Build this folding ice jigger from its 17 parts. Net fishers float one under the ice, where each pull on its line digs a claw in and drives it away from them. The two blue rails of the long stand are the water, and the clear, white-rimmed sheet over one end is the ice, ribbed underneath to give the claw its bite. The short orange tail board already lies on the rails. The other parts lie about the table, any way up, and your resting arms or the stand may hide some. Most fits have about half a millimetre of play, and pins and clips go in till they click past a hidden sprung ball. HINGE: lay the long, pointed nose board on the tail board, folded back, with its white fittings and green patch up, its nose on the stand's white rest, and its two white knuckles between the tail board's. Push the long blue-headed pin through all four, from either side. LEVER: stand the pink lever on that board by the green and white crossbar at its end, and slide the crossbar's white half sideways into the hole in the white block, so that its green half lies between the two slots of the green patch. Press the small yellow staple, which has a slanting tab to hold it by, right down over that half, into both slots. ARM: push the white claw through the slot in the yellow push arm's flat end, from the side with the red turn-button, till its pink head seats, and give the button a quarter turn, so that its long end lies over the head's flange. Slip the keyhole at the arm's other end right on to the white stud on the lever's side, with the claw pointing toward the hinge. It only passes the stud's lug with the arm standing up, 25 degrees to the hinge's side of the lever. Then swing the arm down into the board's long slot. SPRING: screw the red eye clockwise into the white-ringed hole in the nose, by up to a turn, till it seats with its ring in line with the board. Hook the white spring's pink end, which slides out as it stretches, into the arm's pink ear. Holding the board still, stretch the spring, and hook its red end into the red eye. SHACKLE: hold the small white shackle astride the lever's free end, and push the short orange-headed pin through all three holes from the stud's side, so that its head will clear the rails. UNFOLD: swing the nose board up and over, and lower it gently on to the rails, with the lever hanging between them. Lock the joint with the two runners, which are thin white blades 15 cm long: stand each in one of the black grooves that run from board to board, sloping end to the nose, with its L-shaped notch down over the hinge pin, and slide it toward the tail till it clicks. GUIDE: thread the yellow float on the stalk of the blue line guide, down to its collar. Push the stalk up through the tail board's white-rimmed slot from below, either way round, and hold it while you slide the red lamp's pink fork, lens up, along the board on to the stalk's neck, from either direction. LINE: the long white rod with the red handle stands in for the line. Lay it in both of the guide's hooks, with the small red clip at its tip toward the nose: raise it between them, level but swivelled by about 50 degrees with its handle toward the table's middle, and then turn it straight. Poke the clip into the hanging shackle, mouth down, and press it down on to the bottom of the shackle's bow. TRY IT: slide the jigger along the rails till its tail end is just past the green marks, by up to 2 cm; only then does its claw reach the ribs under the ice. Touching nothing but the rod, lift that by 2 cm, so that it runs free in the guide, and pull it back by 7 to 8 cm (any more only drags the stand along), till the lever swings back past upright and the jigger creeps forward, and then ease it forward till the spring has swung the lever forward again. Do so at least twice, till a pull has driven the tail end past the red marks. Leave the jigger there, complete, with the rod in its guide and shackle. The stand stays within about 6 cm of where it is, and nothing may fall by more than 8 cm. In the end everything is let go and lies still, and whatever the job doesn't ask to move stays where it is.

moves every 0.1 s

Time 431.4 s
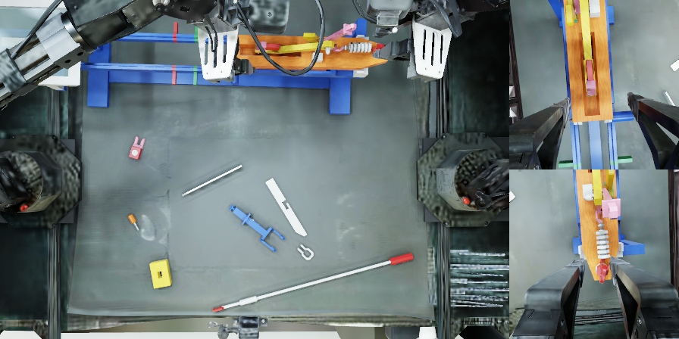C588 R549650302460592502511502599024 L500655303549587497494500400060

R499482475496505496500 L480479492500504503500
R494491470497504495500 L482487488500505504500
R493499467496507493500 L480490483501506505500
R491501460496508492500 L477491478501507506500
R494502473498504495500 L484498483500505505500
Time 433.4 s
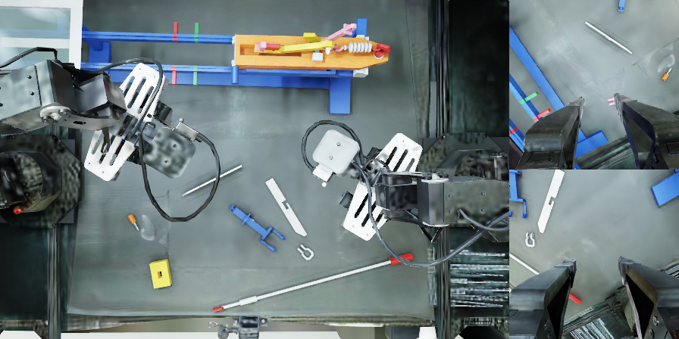C588 R542662248486599510554499584042 L465650266524596489450503413031

R495517475505502499500 L482523480501507507500
R495518477505502500500 L482525481502507507500
R494522475505504501500 L479530479502508508500
R493526467506503501500 L476532474502510508500
R496519476505501500500 L482526481502508507500
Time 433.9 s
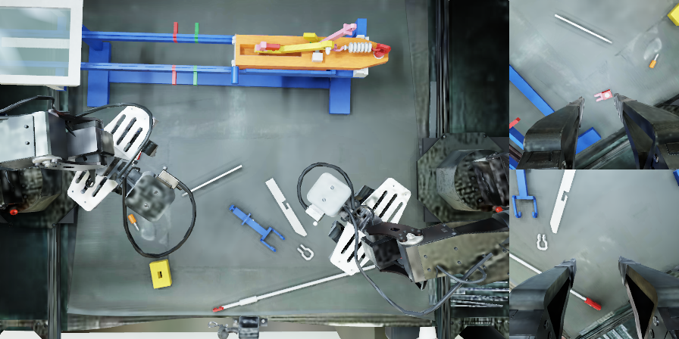C588 R540670236486598516559495580042 L457656256518598490440503420031

R496519477505501501500 L482528483502507507500
R495522476506503502500 L480532481503508507500
R494527468506502503500 L477536477503510508500
R495520476505500503500 L482529482502507507500
R495520478504500504500 L482530484502506507500
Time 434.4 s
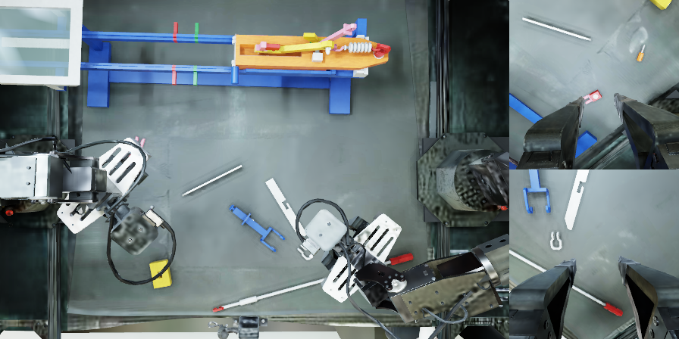C588 R539678225483596522564494577042 L450664248513599491430503429031

R495524477504502504500 L480535483503506508500
R495529471505501505500 L476539479504508508500
R497521478504499503500 L483530485503506507500
R496521478504499504500 L482531486503505507500
R495525477503501505500 L480536485504505507500
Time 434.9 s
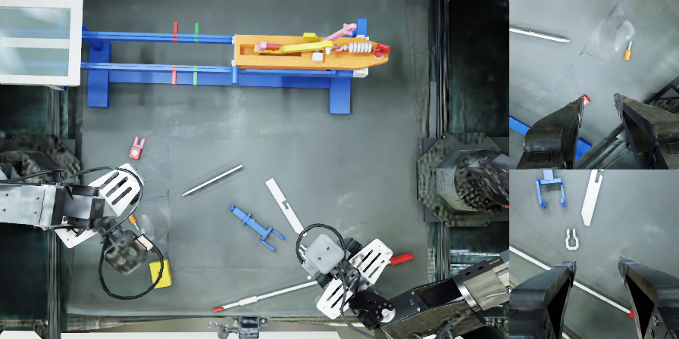C588 R537688215478594525568496573042 L444674240509599494424503436031

R494530472503500506500 L477540481504508507500
R497521479503498505500 L482532487503506507500
R496524486503498504500 L483533489504505507500
R493531490502499504500 L480539488504505507500
R492535490502499504500 L478541485505507507500
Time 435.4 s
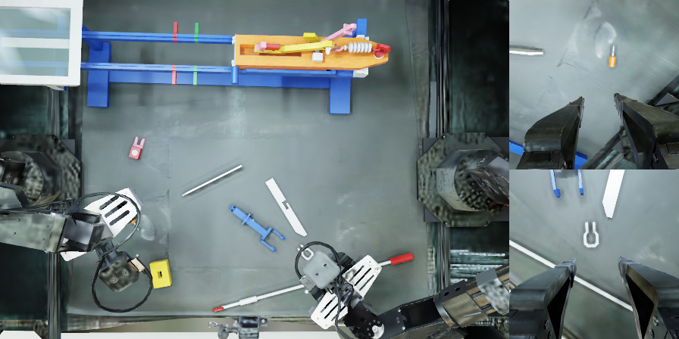C588 R534699207472592526570500572042 L438685233506600496417502444031

R495526492502498503500 L482533490504505506500
R499514496503497501500 L486531496504503506500
R500505498502497501500 L488531499503501506500
R500503500 L489530500503501506500
R501502500 L489527500503501505500
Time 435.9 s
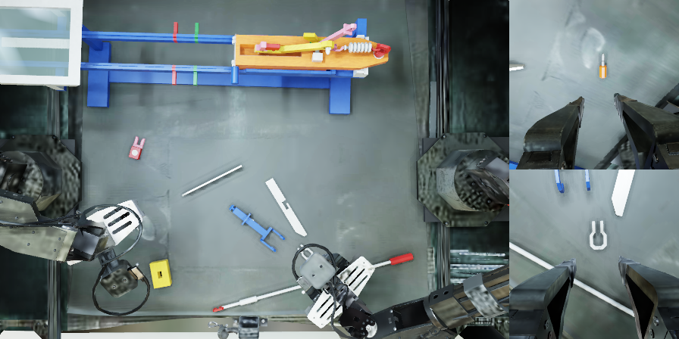C588 R533704205471592526569501572042 L435694229504600497414502448031

L488525501503500505500
L489522501503500505500
L489520501503500506500
L489520502504501506500
L489520503503500505500
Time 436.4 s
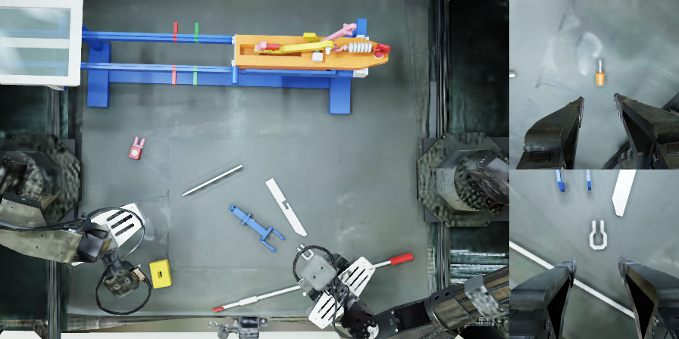C588 R533704205470591527568501573042 L435698228503600498414502449031

L489519503503500505500
L489516503503500505500
L490513504503500505500
L490512504503500505500
L491511504503500505500
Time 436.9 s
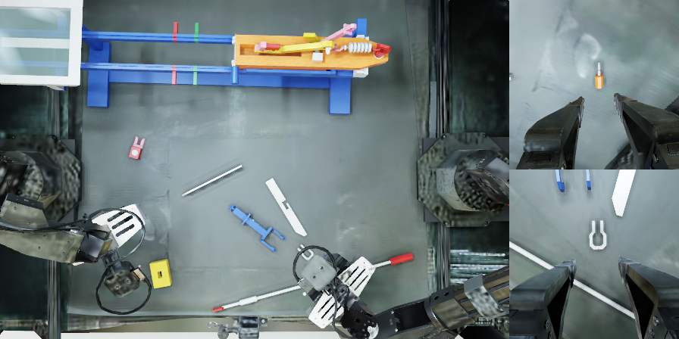C588 R533704205470591527568500573042 L434700228503600498414502450031

L490512504503500505500
L493508504502500504500
L496505502
L498502501
L498501501
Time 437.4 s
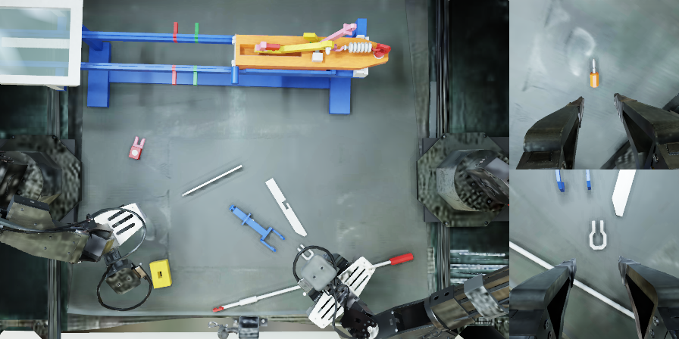C588 R534704205470591527568500573042 L432703229499600500414499450031

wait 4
R497507502 L500509501
R496513505 L501515501
R495516506 L503517500
R494514508500501499500 L503514500
R494511509 L502512500500501499500
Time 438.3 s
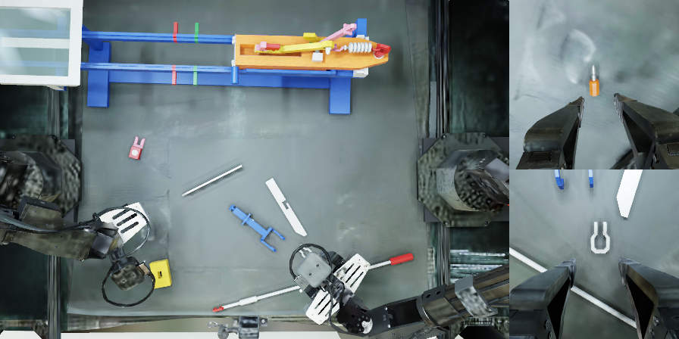C588 R532709206470592527567500574042 L432709229498600500414499450031

R495509508 L502510501
R495508508 L502508501
R497507506 L502507501
R496507507 L502507501
R497507507 L502507501
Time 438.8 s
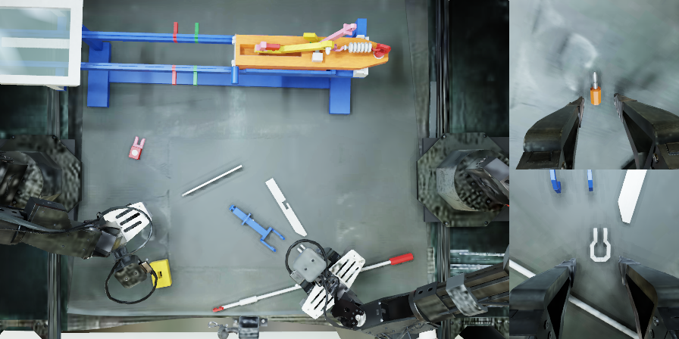C588 R531712207470592527567500574042 L432712229499600500413499450031

R497506507 L502505501
R497503506 L501502502
R498501505 L502501501
R498501505 L502500501
R498500504
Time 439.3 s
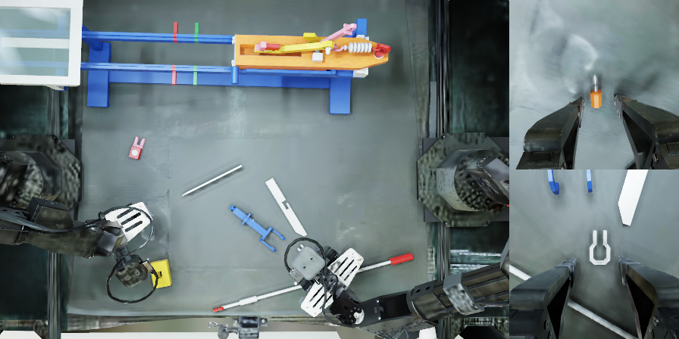C588 R531713207470592527567500574042 L432713229499600500413499450031

R498500505 L502499501
R499500503
L502499501
hold
hold
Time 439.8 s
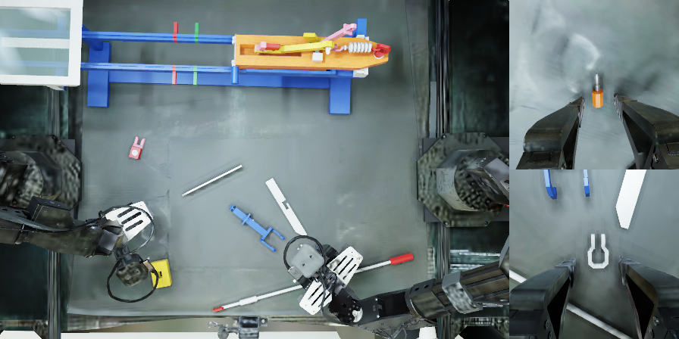C588 R531713208471592527568500574042 L433713229499600500413499450031

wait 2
R500501500
L500501500
R500502501 L500502499
R500503501 L499503500
R499502500 L498504500
R500502500 L499504500
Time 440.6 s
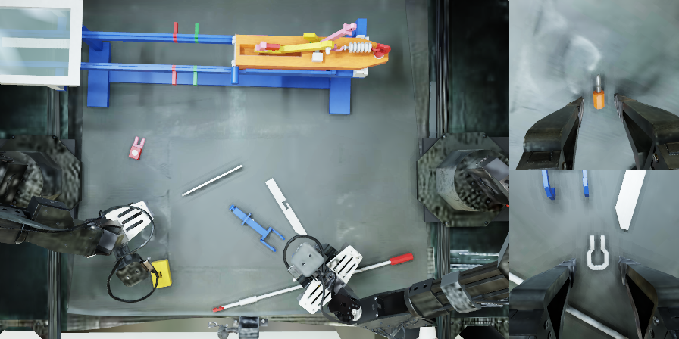C588 R530714208471592527568500573042 L433714229500600500413500450031

R500502500 L499503500
R500500500 L500500500
L500500500500500500500
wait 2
L500501500
hold
L499502500
L499503501
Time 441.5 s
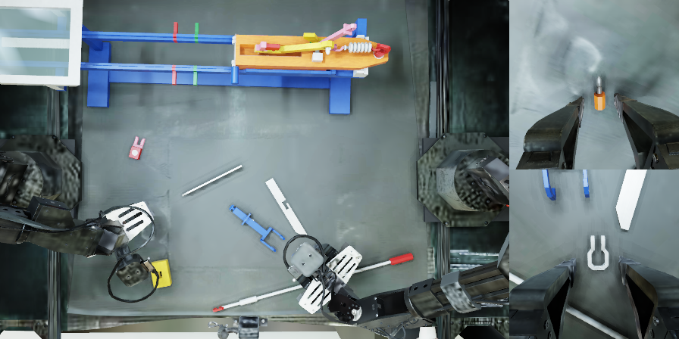C588 R530714208470592527568500573042 L433714229500600500413500451031

L498503501
L500500500
L500500500
L499500500
L499499500
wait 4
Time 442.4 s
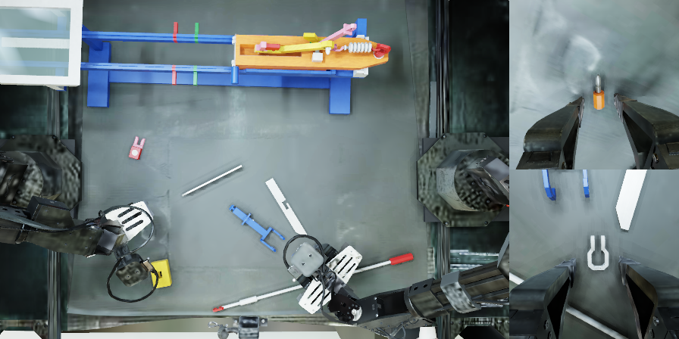C588 R530714208470592527568500573042 L433714229500600500413500451031

R499499500500500500460 L501499499500500500469
R499499500500500500460 L501499499500500499469
R500500500500500500473 L501499498500500499484
R500499500500500500482 L501499499500500500491
R500499501500500500483 L500500499500500500491
R500500501500500500483 L501500499500500500491
hold
R501479505499500499490 L503480501499498499491
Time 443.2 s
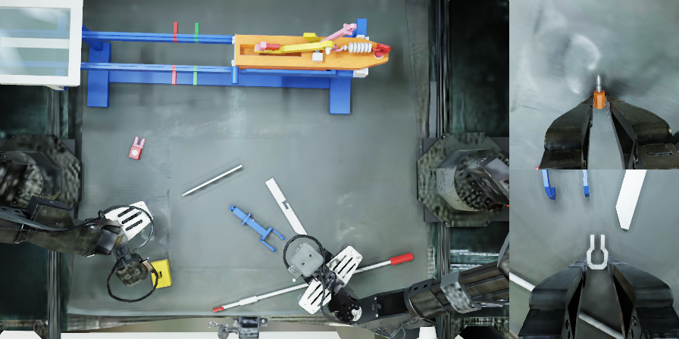C588 R531714209471592527568499574019 L433713229500600500413500451010

R503459511500500497490 L507460503498495499491
R504454521498501496490 L514463506496491498491
R503460526497500495490 L519476510495487497491
R503467530496500495490 L520485511495486496491
R505471532496500495490 L522486510495486496491
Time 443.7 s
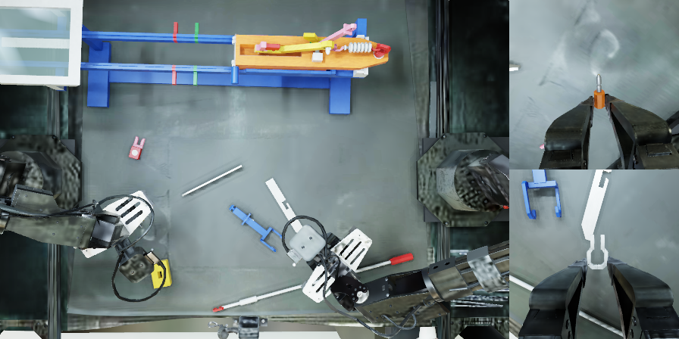C588 R533699220481595526566493575019 L439701232504600495421500439010

R507473532495499495490 L522487511495486496491
R508474532495499495490 L522487511494486496491
R508474533494498497490 L522487511494485496491
R508474533494497498490 L523486510494485496491
R508474533494497498490 L522487511494486497491
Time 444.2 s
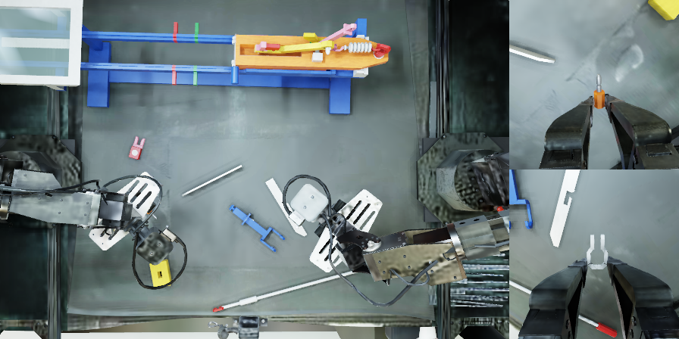C588 R537688235488598518562494579019 L447696236511599488435498424010

R508475533494497498490 L523487511494486497491
R507475532493496500490 L522487511494486497491
R506475532493496501490 L523487511494486496491
R506475532494496502490 L522488511494486496491
R505474532494495504490 L523487512494486497491
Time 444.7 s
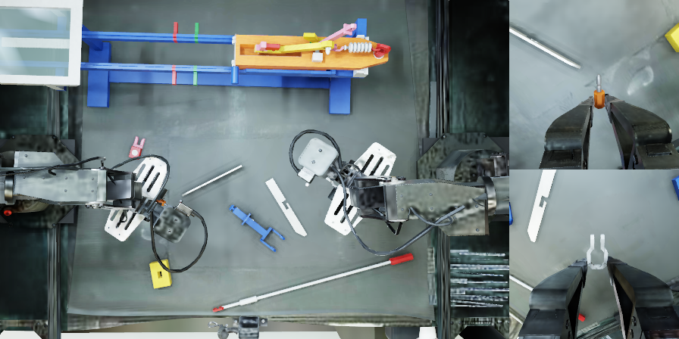C588 R542679250490599507555499584019 L455691240518597483451494413010

R503472532494494506490 L523486512494486496491
R502471532494494507490 L523487513494486496491
R501470533495495508490 L523487512494486496491
R501470532496494509490 L524487512493486496491
R501470533497494510490 L524486513493485496491
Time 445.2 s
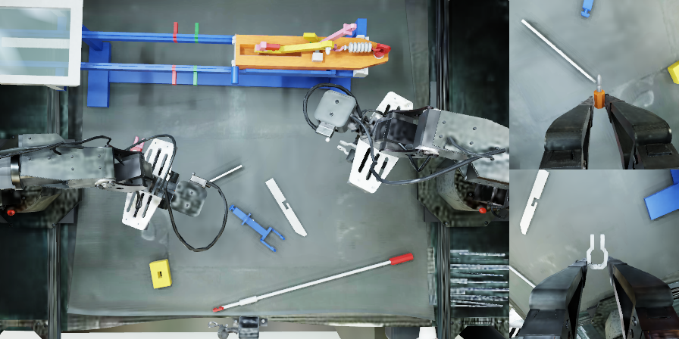C588 R545669265483599498544510589019 L464686244526594478469487406010

R502470533498493511490 L523486513494486496491
R501470533498493511490 L524486513494486496491
R501470534500493512490 L524485513494486496491
R501470534501493513490 L524485513493486496491
R501469534502493514490 L524485514493487496491
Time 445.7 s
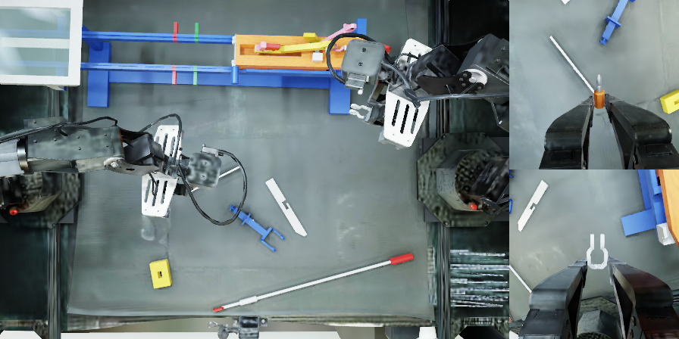C588 R548659280470595493530517594019 L472681249534591475488478403010

R501469534504493514490 L524485514493486496491
R501468534506492514490 L524484515493485496491
R501470532506493513490 L523485514494487496491
R501471532507493513490 L525484515493486495491
R501471534509492513490 L527483516492485495491
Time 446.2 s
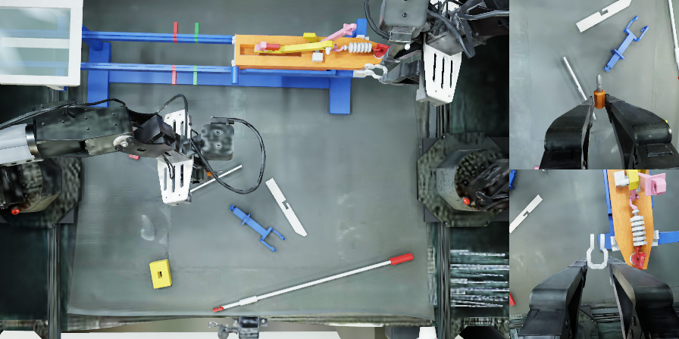C588 R551650293456590494515514598019 L480677253542587474505469405010

R500477528507494511490 L523485515493487495491
R499478525507495510490 L525482516493486495491
R498479525508495510490 L528480518491483494491
R494486523508496509490 L532477520490482494491
R491494519506497507490 L533477522490481493491
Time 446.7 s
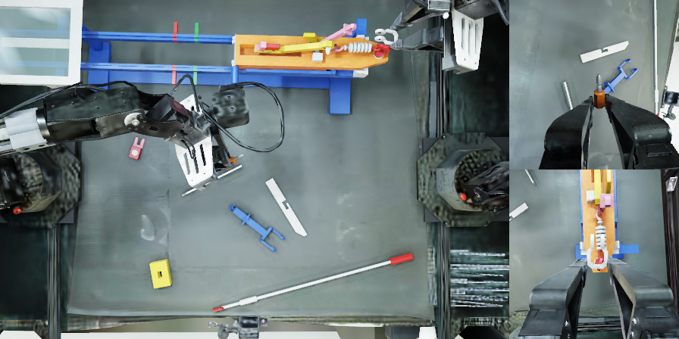C588 R552643304445584500504502600019 L492670259554580474526454415010

R488501511503498505490 L533477522489481493491
R487503506501499503490 L533476521489482493491
R488506503 L533475522489482493491
R488507500 L533475522489482492491
R490506498 L533475522489482492491
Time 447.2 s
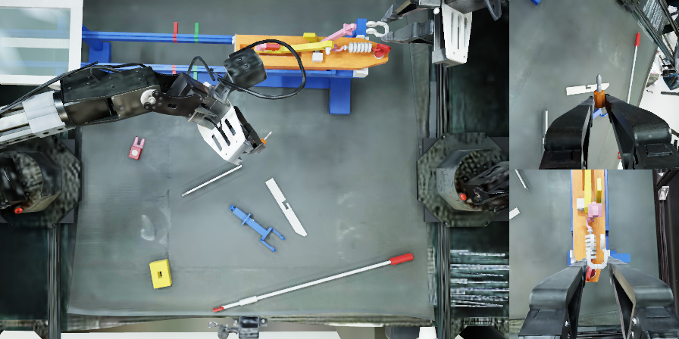C588 R549645307443582502503500600019 L506662266567570477543437435010

R492504498 L533475522489482492491
R494502499 L532475523489483492491
R494500498 L532474522489483492491
R494500498 L532473524488483492491
R494500498 L532473524489483491491
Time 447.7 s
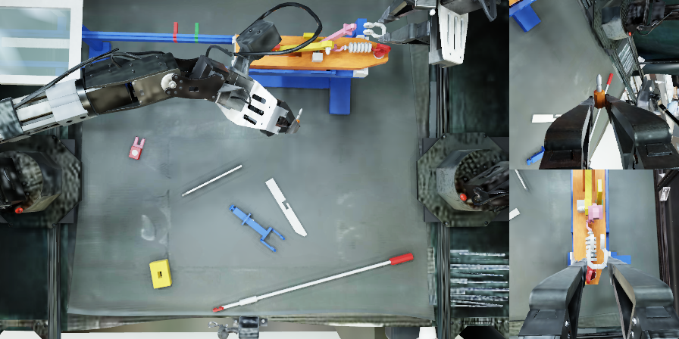C588 R549646307443582502503500600019 L520655273578560483550423461010

R495500498 L532472524489484491491
R497500499 L531471524489484490491
L530473523489485491491
L526473523490486491491
L520476518493489492491
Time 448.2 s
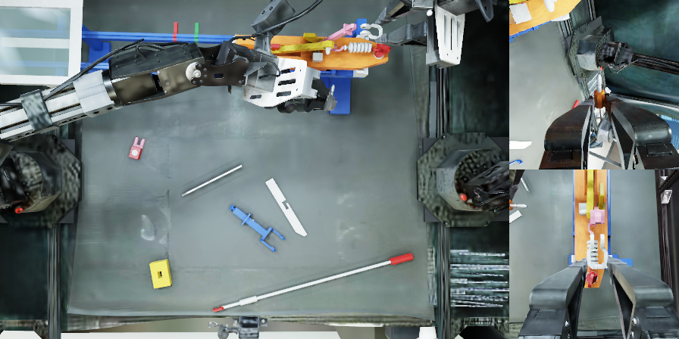C588 R548646307442582501502501600019 L532648280587549491548413488010

L514479519496492494491
L509483520498495495491
L507484520499496496491
L504485521499496496491
L503486517500497497491
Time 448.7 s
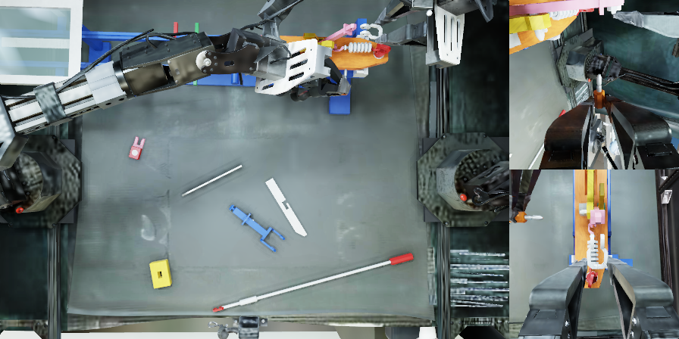C588 R548646307442582501502501600019 L537645285589545494545411496010

L503485515500497496491
L503486514500497496491
L502486515500497497491
L502486515501497497491
L501486513501498497491
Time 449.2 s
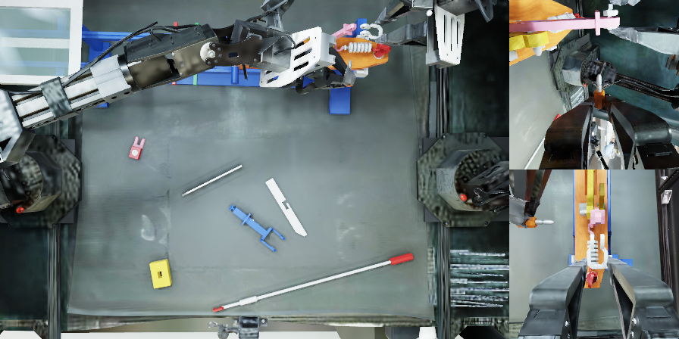C588 R548646307442582501502501600019 L538644288590544495544410500010

L499487510502499497491
L498488508502499497491
L498489507502499498491
L498488508502499498491
L498488507502499497491
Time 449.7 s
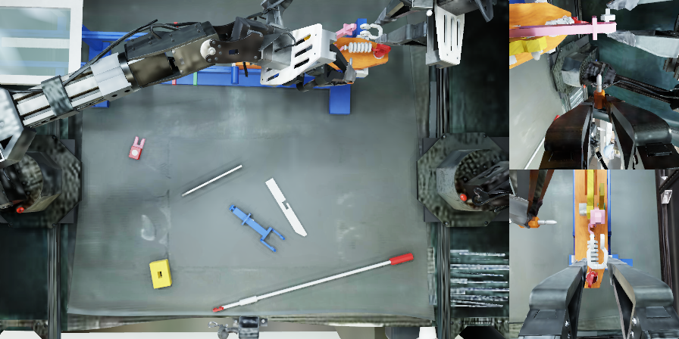C588 R548646307442582501502501600019 L538644289590543496543410499010

L498490506
L499491505
L498493501
L499493500
L499496499
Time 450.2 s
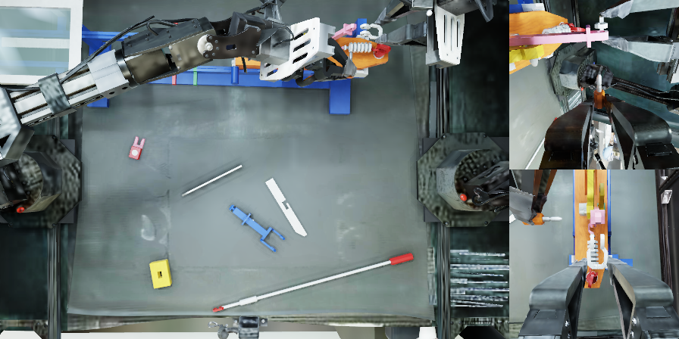C588 R548646307442582501502501600019 L538642291591542497542409499010

L499497500
L500497500
hold
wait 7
R498499500
R496499501
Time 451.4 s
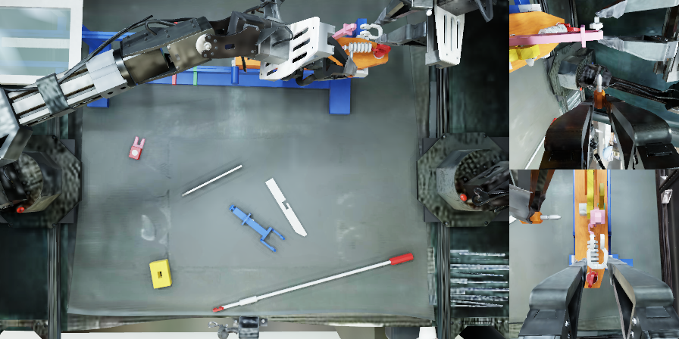C588 R547646307442582501503501600019 L538641291591541497541409498010

R494497502 L500502500
R492495503501499501490
R493494503 L500502499
R493494503
R494494502
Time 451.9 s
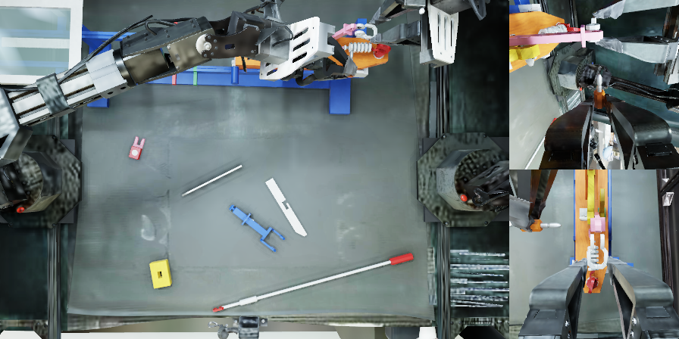C588 R545646307442582500502502600019 L538641291591541497541409498010

R496495501
R498495500
R498496500
R498496500 L500502499
R498496499
R497496500
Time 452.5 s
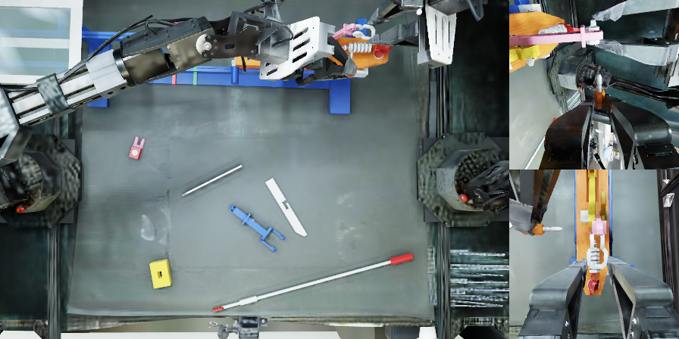C588 R545645306443582500502502600019 L538641291591541497541409498009

R496495501
R496493501
R494494502
R493494503
R494494503
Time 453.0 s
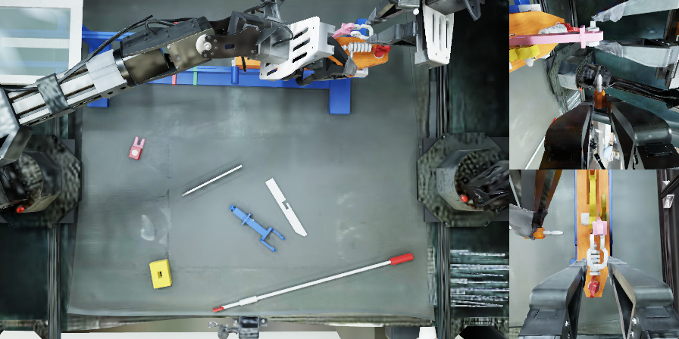C588 R544645306443582500502502600019 L538641291591541497541409498009

R495494503
R496494502
R497495501
R497494502
R497495502
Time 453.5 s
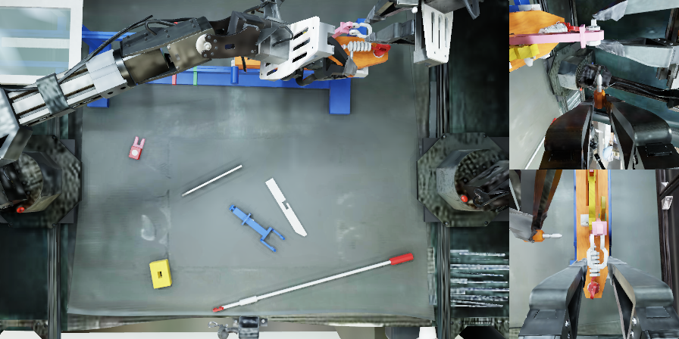C588 R543645307442582500502501600019 L538641291591541497541409498009

R497496501
R498498500
R499498501
hold
hold
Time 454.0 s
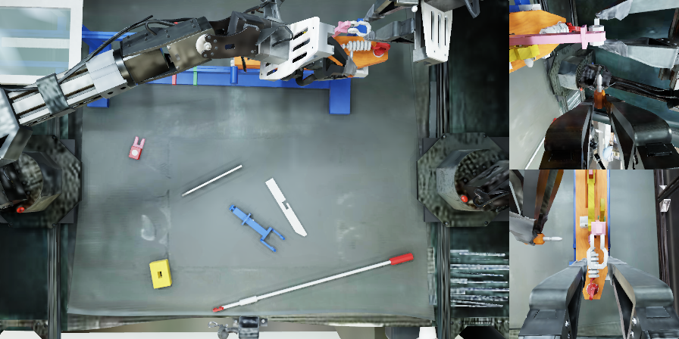C588 R542644307442581501502501600019 L538641291591542497541409498010

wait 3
R500501501
R500501502
R501500503
R501500503
R501500503
R501499503
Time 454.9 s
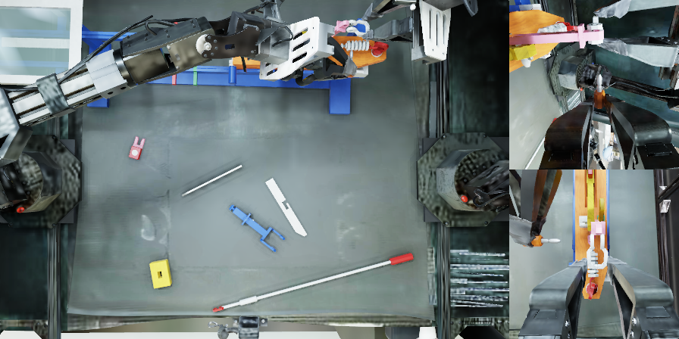C588 R542644308442581501502501600019 L538641291591542497542409498010

R502500502
R502499501
R502500499
R502499499
R502500500
R502499500
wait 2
R502500500
hold
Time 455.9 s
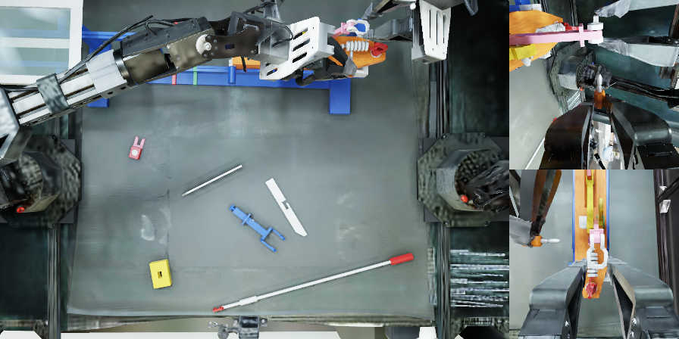C588 R542644308442581500502501600019 L538641291591542497542409498010

hold
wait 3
L500500505
R500502499 L499500509500500501491
R500502500 L500500512
R499502500 L500501515500498501491
